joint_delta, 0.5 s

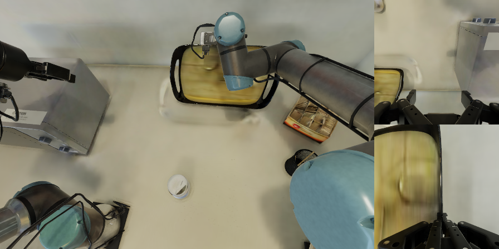R joints 115 -59 82 -154 -106 108, 725 -3 256, 69 0 -72, 72 0 69, 4. L joints 71 -126 112 -102 -83 -16, 373 450 418, 45 -1 -89, 1 100 -1, 87. Camera 87 1 781, 44 16 -88, 16 -98 -10

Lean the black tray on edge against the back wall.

R498623371330472430496 L500500500500500500501
